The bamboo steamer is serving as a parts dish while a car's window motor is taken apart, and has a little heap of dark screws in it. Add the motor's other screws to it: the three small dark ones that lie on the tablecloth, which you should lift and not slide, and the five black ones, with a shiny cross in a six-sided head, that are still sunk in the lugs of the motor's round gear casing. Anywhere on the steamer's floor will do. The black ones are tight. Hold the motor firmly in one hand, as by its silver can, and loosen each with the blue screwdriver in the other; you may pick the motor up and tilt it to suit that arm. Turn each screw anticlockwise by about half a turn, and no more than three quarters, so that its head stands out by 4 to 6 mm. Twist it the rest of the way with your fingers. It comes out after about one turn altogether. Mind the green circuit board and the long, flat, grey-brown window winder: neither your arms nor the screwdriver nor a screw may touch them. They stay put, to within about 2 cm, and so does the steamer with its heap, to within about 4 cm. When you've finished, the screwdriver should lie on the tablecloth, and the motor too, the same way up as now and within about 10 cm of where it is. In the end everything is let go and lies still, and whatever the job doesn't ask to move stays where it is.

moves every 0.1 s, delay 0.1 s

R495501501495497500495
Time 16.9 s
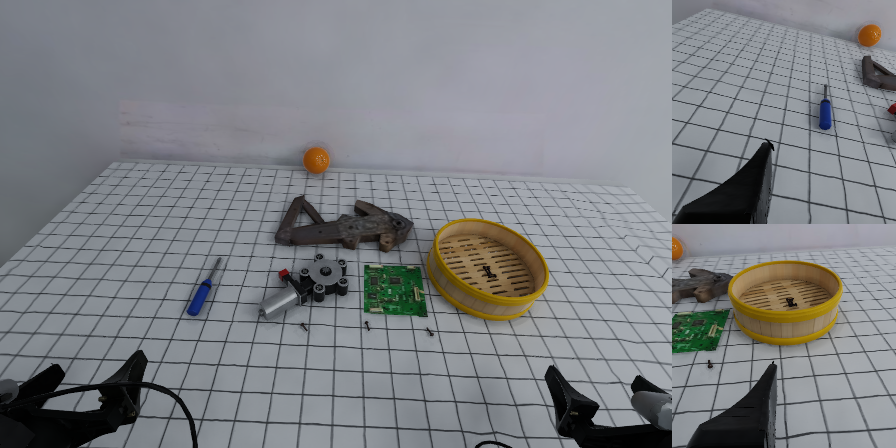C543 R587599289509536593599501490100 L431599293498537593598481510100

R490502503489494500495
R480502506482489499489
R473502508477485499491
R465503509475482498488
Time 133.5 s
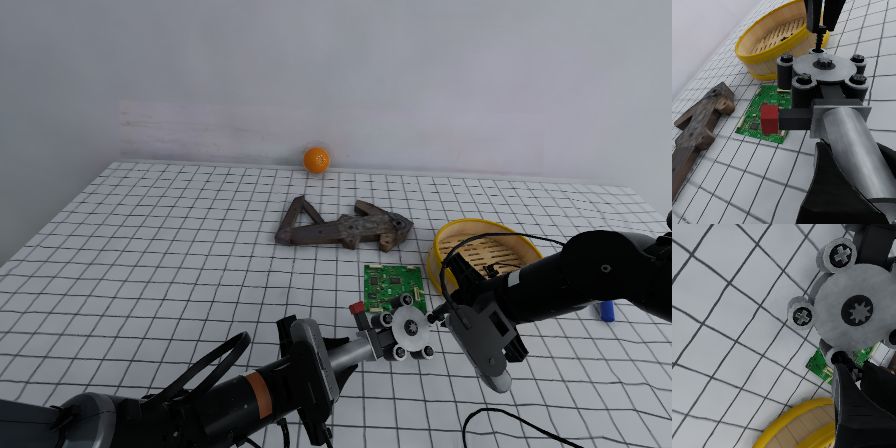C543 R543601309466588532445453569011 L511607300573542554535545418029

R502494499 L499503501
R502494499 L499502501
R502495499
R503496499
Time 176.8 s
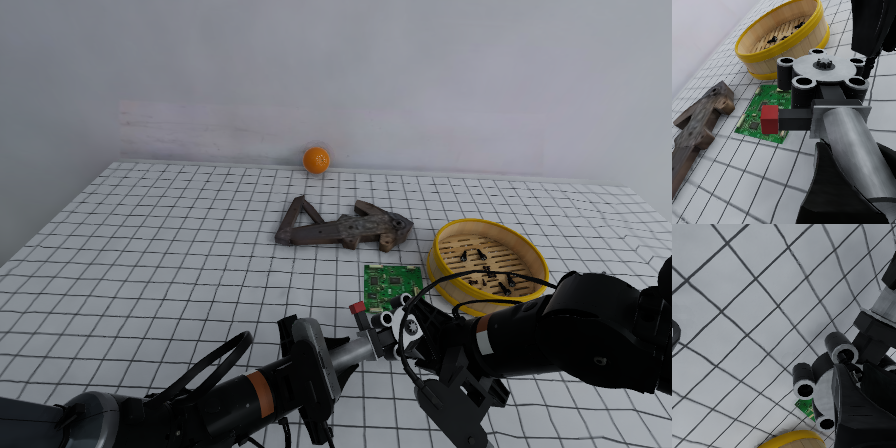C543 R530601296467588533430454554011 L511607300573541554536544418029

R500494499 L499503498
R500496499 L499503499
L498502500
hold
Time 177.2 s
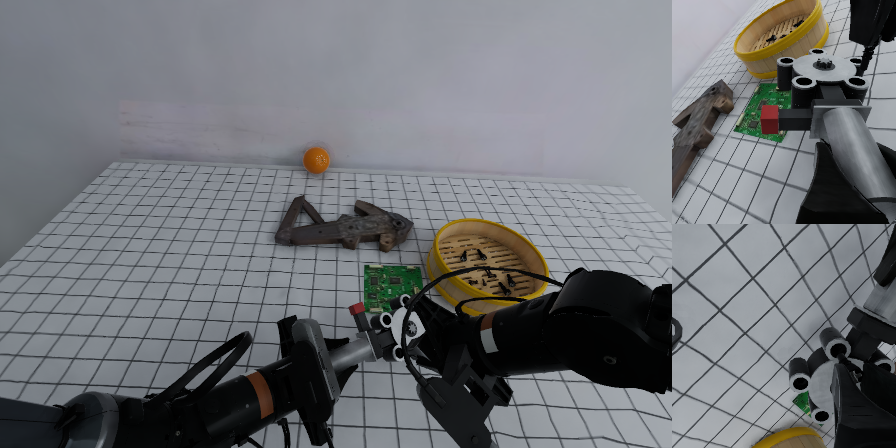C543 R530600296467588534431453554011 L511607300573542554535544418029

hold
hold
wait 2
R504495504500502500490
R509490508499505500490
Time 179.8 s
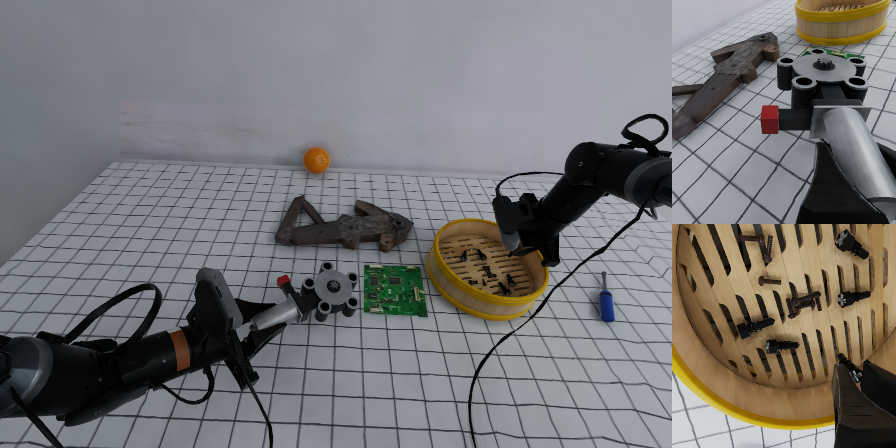C543 R594611353503597524504476597014 L483609316572541556555514418029

R502509501500501501505 L493500525494503493490
R502508500 L495500526495504493490
R502508500 L496502526495506493490
R502508500 L497504525495507494490
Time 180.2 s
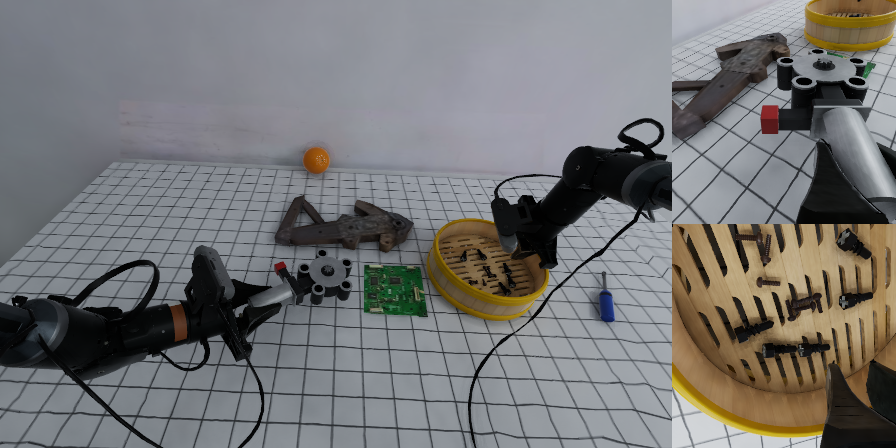C543 R594612354503597524504475597020 L481609325577539551553505415029

R502507500 L498507522496509495490
R502505500 L498510519497510496490
R501503500 L499513515498507497490
L499515513498504497490
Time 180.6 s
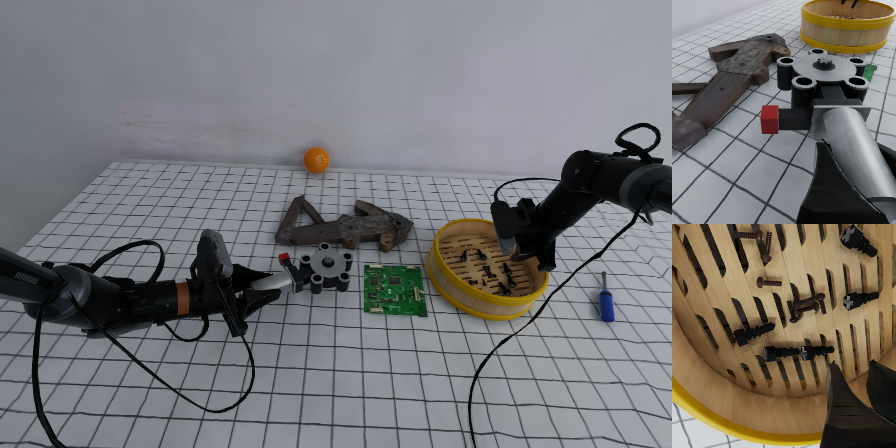C543 R595613354503597524505476597020 L481612331583538541544501410029

L500518510499501498490
L499520509
L499519506
L499515505
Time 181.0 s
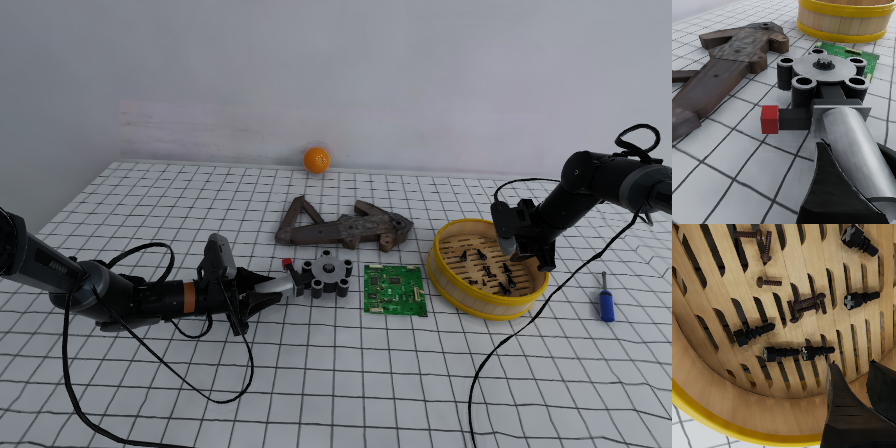C543 R595614354503597524505476597020 L481619333584539538542498409029

L499511505
L500508505
L500507505
L500506505
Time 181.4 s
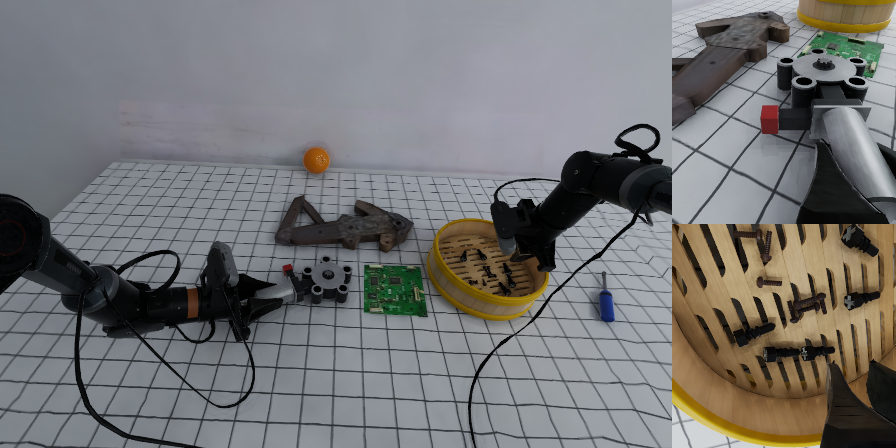C543 R595614354503597524505476597020 L481623333584539539543499410029

L500505504
L500505503
L500504503
L500504503
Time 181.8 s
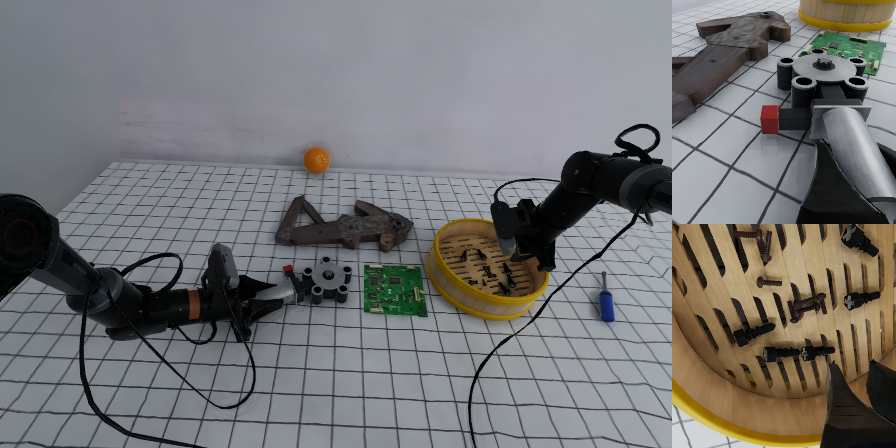C543 R595614354503597524505476597020 L481623333584538539543499410029

L499503503
L499503503
L499503502
L499503502
L499503502
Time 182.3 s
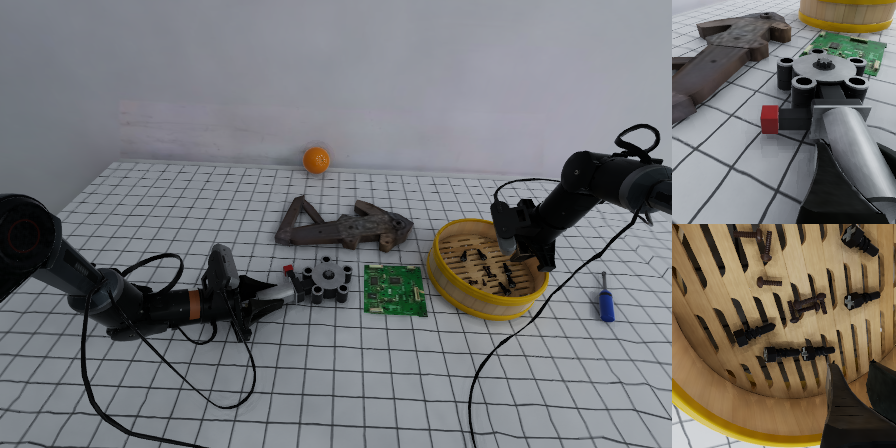C543 R595614354503597524505476597020 L481624334584537539543499410029

L499502502
L499502501
hold
hold
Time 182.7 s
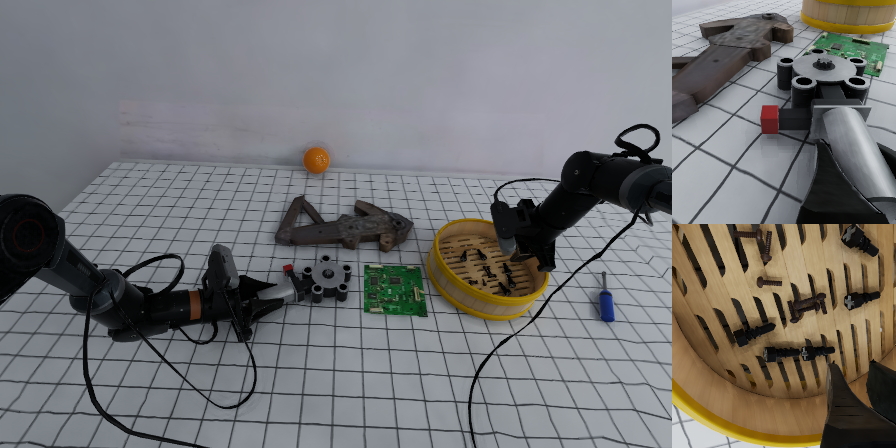C543 R595614354503597524505476597020 L481624334584536540543499410029

hold
L500503500
L500505500
L500505500499500500522
L500504500499500500522
L500504499499500501518
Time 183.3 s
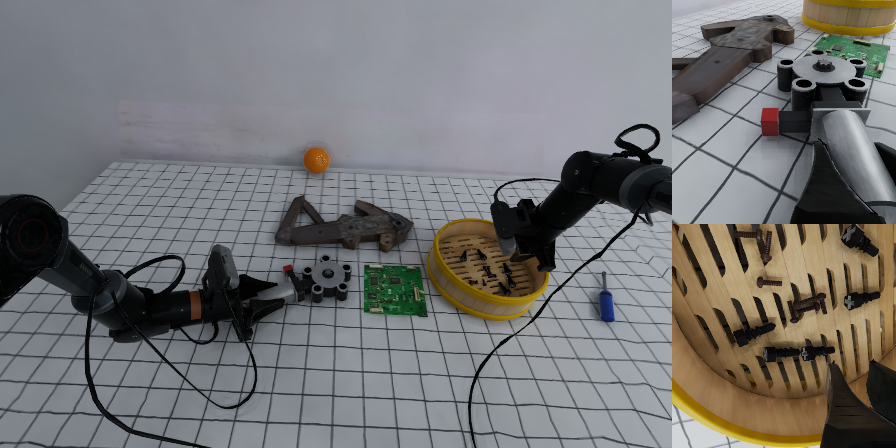C543 R595614354503597524505476597020 L481623335585534541544499410048

L499508497498500502500
L498510496497500503500
L498510495497501503500
L498510495497501503500
R499483490501500500500 L494504494497500504500
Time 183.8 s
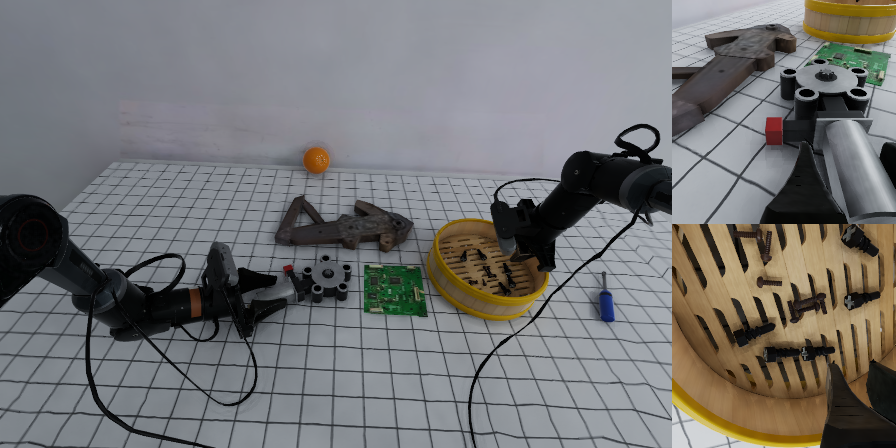C543 R595614354503597524505476597020 L481623335585533541544499410050

R499465480503500500500 L490498492498500504500
R498450473504500499500 L484485488499500503500
R498443470505500499500 L480475485499501503500
R499461477 L478466484499501503500
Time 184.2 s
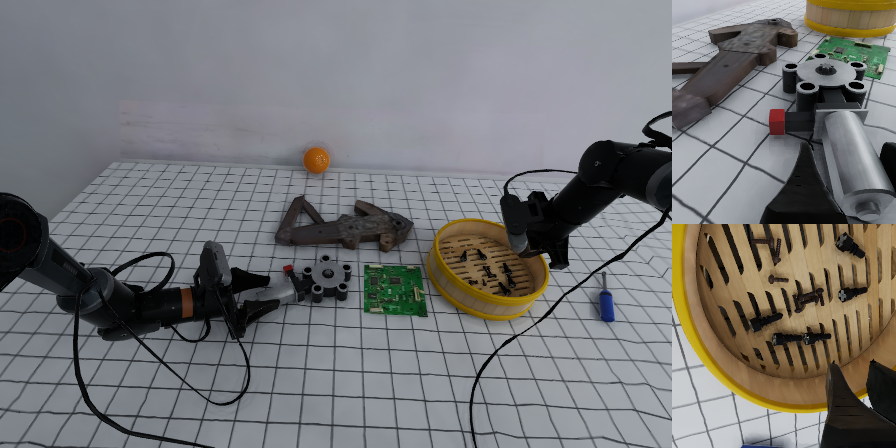C543 R594601348503596529505471596020 L476619334583536542544501410050

R500480486 L478461483499500504500
R501494492 L481465485499500503500
R501497495 L485472487498500503500
R501496495 L491485490498500502500
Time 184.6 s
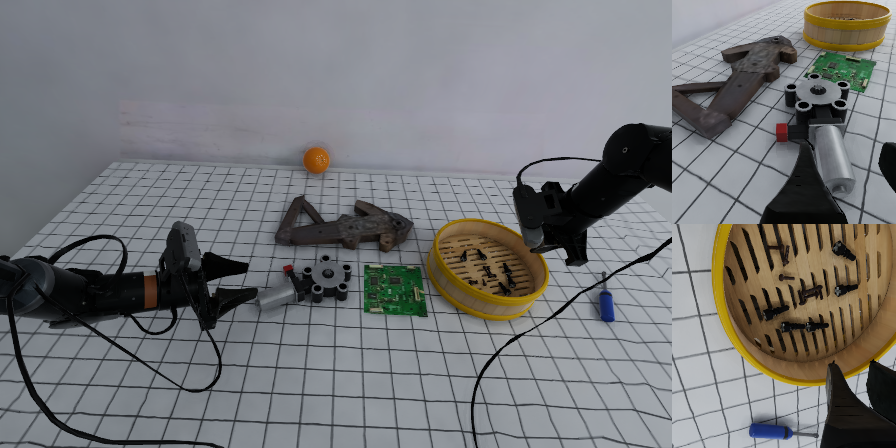C543 R594598345503596529505471595020 L469606330582538542544504410050

R501495496 L497494493
R501496497 L499499496
R502497498 L500500497
R501499499 L500500497
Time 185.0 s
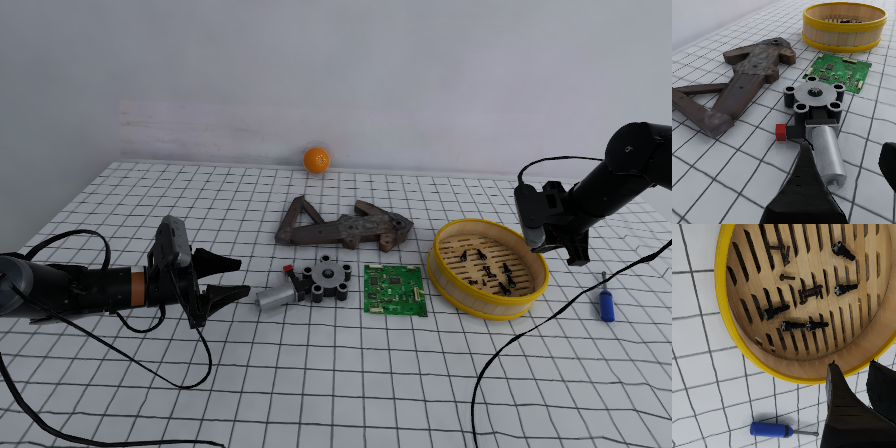C543 R594597345503595530505470595020 L468605329582539542544504410050

L500500497
L500500497
hold
hold
